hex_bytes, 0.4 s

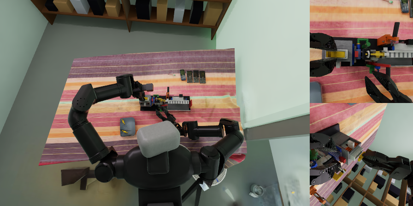R 8 1145 309, -64 17 75, 61 -49 63, 28. L -102 1102 384, 25 97 -1, -2 0 -100, 16. Camera 1286, -1 96 30, 100 2 0

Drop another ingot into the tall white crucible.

800800800800800800AF87F9802813805823807FFF
